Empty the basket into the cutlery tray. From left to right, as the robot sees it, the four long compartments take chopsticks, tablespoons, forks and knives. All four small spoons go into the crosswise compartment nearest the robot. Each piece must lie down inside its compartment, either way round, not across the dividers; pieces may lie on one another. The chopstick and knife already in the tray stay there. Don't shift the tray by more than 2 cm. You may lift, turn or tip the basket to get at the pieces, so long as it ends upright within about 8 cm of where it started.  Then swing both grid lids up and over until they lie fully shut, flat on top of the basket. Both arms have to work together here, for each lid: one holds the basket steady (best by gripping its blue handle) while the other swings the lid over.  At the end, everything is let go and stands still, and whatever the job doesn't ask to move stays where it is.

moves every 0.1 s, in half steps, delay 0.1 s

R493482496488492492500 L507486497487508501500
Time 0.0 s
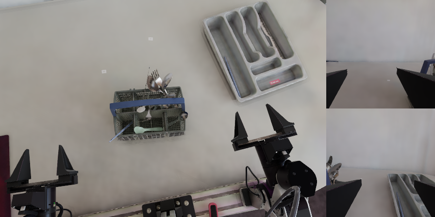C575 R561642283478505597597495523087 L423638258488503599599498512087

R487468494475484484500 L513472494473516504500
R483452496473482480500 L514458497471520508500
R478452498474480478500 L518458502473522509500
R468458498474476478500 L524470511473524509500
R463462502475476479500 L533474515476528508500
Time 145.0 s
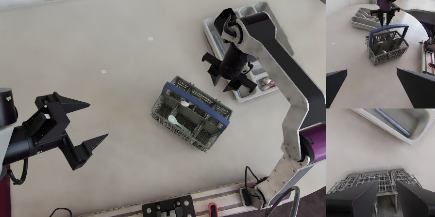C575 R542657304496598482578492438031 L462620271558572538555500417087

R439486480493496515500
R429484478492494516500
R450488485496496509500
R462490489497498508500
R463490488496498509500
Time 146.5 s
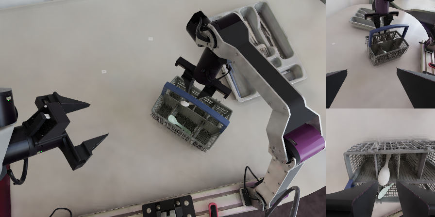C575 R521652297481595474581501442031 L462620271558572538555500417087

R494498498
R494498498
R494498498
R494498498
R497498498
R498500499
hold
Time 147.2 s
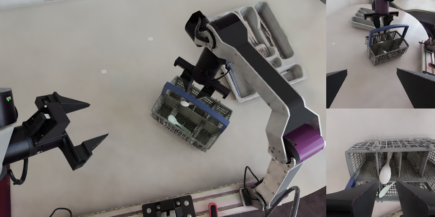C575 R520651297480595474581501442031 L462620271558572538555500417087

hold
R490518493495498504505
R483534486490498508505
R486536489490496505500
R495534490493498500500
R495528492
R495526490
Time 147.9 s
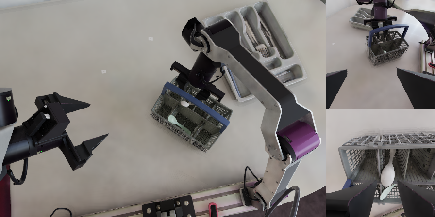C575 R517658295477592469582501443035 L462620271558572538555500417087

R497522491
R498516492
R500508496
hold
R504500498
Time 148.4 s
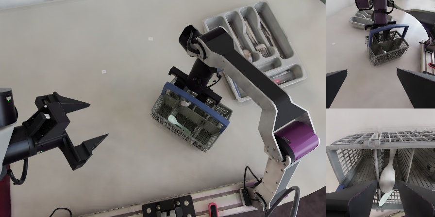C575 R517661293477592468582501443035 L462620271558572538555500417087

R509500494
R510500492500500500496
R512500493
R508500495
R507500497
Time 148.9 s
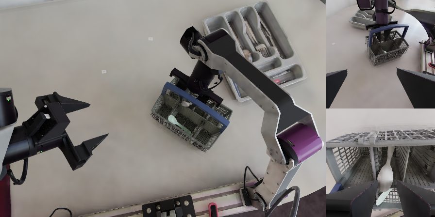C575 R518661292477592468582501443032 L462620271558572538555500417087

R504504500500498500492
R503508502500498500492
R504506500
R504506500
R504504500500500500487
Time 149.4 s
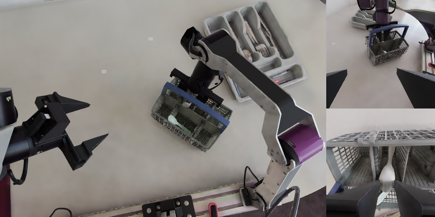C575 R518661292477592469582501443024 L462620271558572538555500417087

R504504500500500500487
R504504500500500500488
R504508498498500499491
R504506498
R504506498
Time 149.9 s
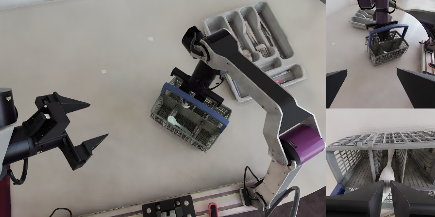C575 R518661292476592469582502443012 L462620271558572538555500417087

R502506497
R502504497
R502504497499500497519
R501504498499500497519
R500502500500500500511
R497496501
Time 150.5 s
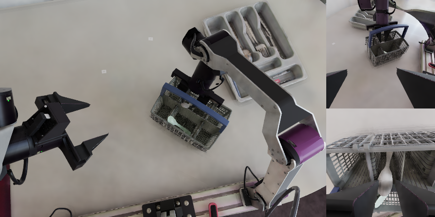C575 R518662292477592468582501443030 L462620271558572538555500417087

R497496501
R499496502
R497494501
R499496502
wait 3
R496504500500496500500
R492512497500490500500
R492510497500492500500
R496508500
R501504503500500500470
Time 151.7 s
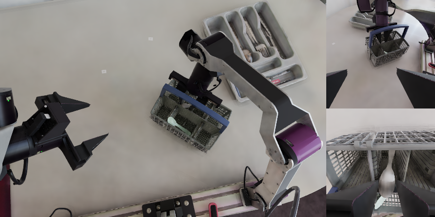C575 R517663291478592467584501446030 L462620271558572538555500417087

R501502503500500500470
R501502503500500500475
R501502503500500500475
R501502503500500500475
R503480509493506507490
R509460515484510514490
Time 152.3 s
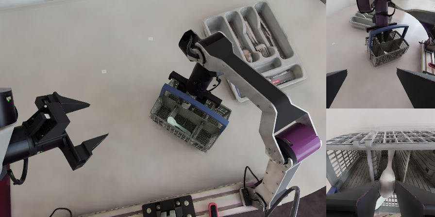C575 R517662291477591466584501446026 L462620271558572538555500417087

R514424519488518523490
R515402517493522529490
R514382511505524532490
R515372510514524530490
R511392509519520519490
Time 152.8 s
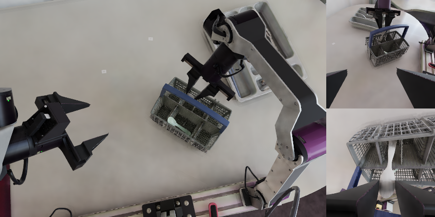C575 R520640295451581468572517433026 L462620271558572538555500417087

R506418513519518508490
R500456507511510502490
R501480503
R500494500
hold
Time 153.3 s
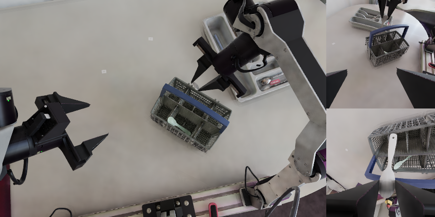C575 R521630296446581478566525430026 L462620271558572538555500417087

hold
hold
hold
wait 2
R529506507504502493490
R560512515508506484490
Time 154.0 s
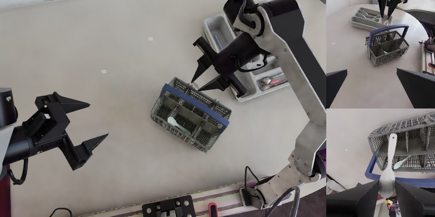C575 R522630297447582479566524429026 L462620271558572538555500417087

R572514518509508479490
R568516516507506478490
R568522516504504479490
R566526516503504481490
R567530517501504479490
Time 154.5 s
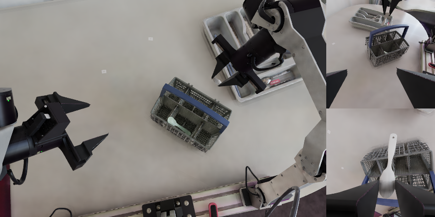C575 R539635302463592487566517427026 L462620271558572538555500417087

R567534517502504478490
R565534518501504479490
R565534521500504478490
R567536522500504478490
R564534522501502479490
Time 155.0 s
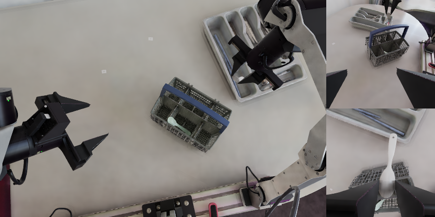C575 R555642306481598489566505425026 L462620271558572538555500417087

R565534521501502479490
R565536521500502478490
R564538520499502480490
R562540519501502479490
R564542520501504479490
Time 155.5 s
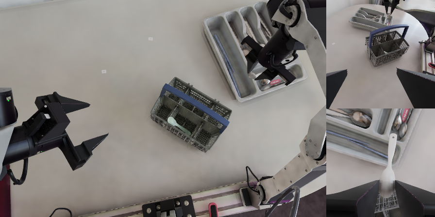C575 R570650312499600492564494423026 L462620271558572538555500417087

R560542517501502479490
R561546516501502479490
R561548513501502479490
R559548512500504481490
R556552513503504481490
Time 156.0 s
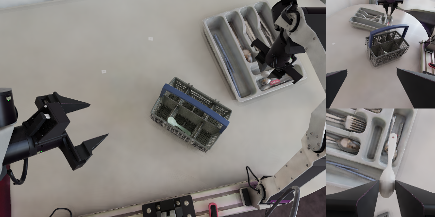C575 R585660317517598494559485421026 L462620271558572538555500417087

R556554513503502481490
R549550508502502482490
R533534505500502488490
R519534500499500494490
R515536503499500494490
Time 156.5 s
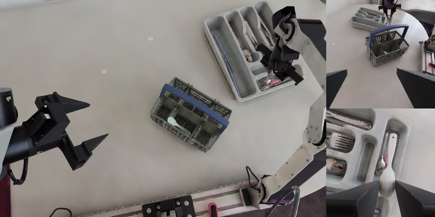C575 R594669320528596497556481419026 L462620271558572538555500417087

R514538500
R511532498498500496490
R511524498
R508520498
R508520498499500497490
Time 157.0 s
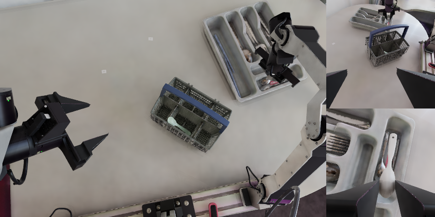C575 R596675320531595497555479419026 L462620271558572538555500417087

R508520498
R508520498499500497490
R508516498
R506510499
R504506498
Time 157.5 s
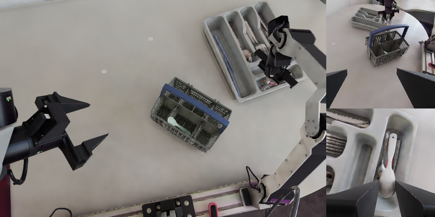C575 R597678321532595497554479419026 L462620271558572538555500417087

R504504498
R502504497
R504504498
hold
hold
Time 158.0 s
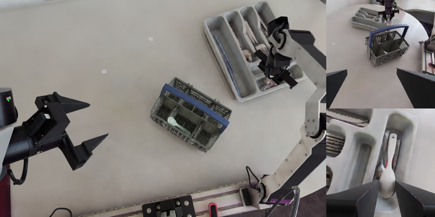C575 R598679320532595497554479419026 L462620271558572538555500417087

hold
hold
R500500500501500498514
R500500500501500498507
R498500499500500500505
hold
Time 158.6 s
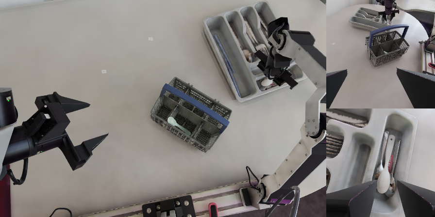C575 R598679320533594496554478419033 L462620271558572538555500417087

hold
hold
hold
R482462495502498501500
R466424490502496501500
R441402481506492502500
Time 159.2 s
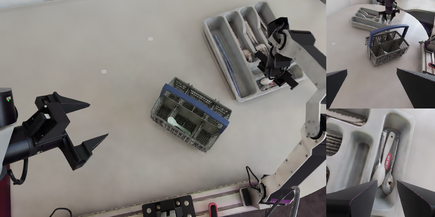C575 R596674318533594495555476420033 L462620271558572538555500417087

R425402475511488505500
R412416462510486507500
R409428453508486505500
R418446454507486504500
R431458460507488504500
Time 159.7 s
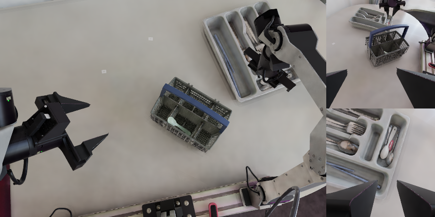C575 R576655310530595505564485424033 L462620271558572538555500417087

R440464461505490503500
R458476473503492502500
R457476475502492504500
R449472469502492504500
R437466461505488503500
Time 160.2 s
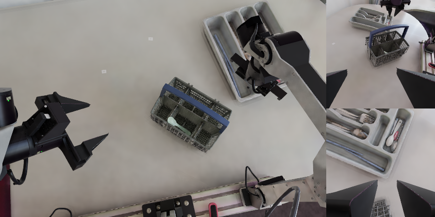C575 R564649302527596510569488428033 L462620271558572538555500417087

R457474475505492503500
R459474476505492503500
R450472470503492502500
R436466463505488503500
R458472477505492503500
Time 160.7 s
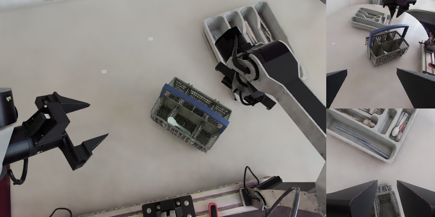C575 R552643295524596515574491433033 L462620271558572538555500417087

R458472477505492503500
R448468474505492503500
R435462468507488504500
R456472479506492506500
R455476478506492506500
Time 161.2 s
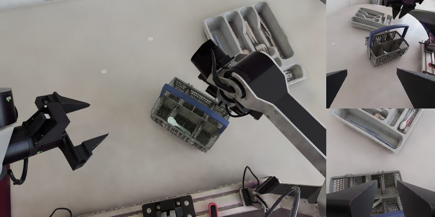C575 R540636288520596520579496439033 L462620271558572538555500417087

R446476472507492504500
R431472467507486504500
R454480480505490503500
R453496484505492503500
R442510479507492504500
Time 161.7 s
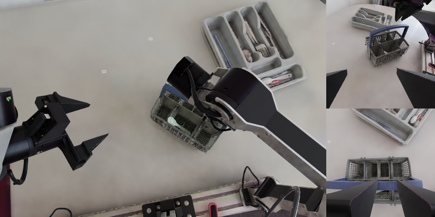C575 R529632282515596525582502443033 L462620271558572538555500417087

R426514474506488506500
R452510483505492503500
R460526488503494502500
R452540490504494505500
R447550487505492503500
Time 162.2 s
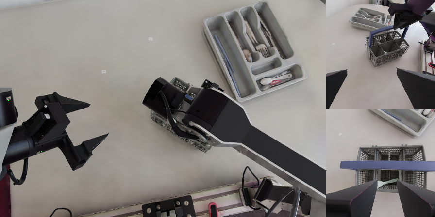C575 R515636278508595530586509449033 L462620271558572538555500417087

R463538488
R474536493502496501500
R476534496
R479534496
R483530496500498500500
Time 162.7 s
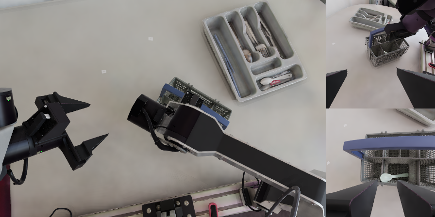C575 R507645277505595532587511452033 L462620271558572538555500417087

R487524499
R489518498502498501500
R489516498
R491516496
R489516498
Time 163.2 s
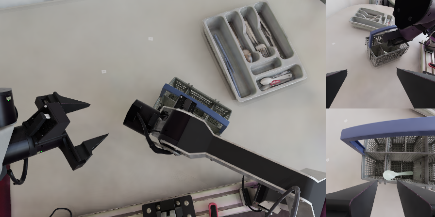C575 R505649276504594533587513453033 L462620271558572538555500417087

R489516498
R494512498503500499500
R498506499
hold
hold
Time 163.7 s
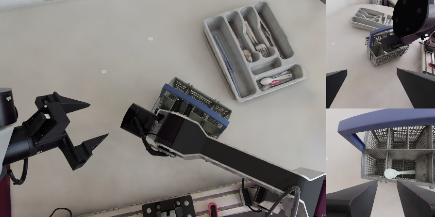C575 R504651276504594534587513453033 L462620271558572538555500417087

hold
R501522510
R504542519
R509548520498500499495
R511546516497502498495
R508540513
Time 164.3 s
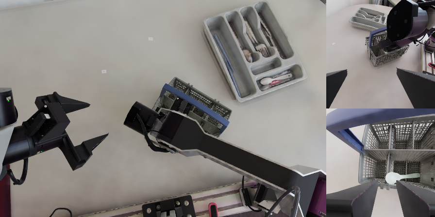C575 R504658279504594535587514453029 L462620271558572538555500417087

R505536510
R504522505
R503510502
R510502495
R518500490
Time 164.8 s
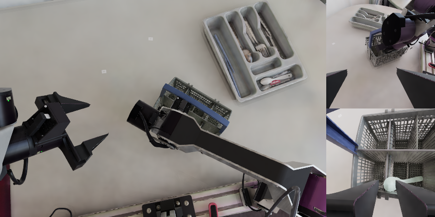C575 R505663280505594534587513453029 L462620271558572538555500417087

R524496485500500500495
R523494484499500502495
R525494483499500502494
R525496483
R523498484
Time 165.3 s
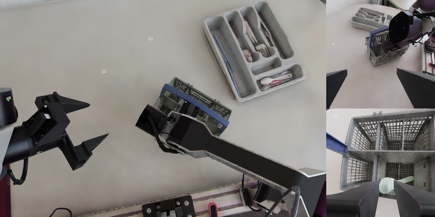C575 R511662277505594534587513453021 L462620271558572538555500417087

R520502487
R512502493
R505500496
R498498499500500500479
R498498499500500500479
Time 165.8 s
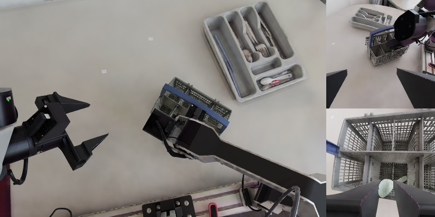C575 R513662276505594534587513453010 L462620271558572538555500417087

R498500499500500500490
R498502499499500502493
R498502499499500502493
R498504499499500502493
R502484497
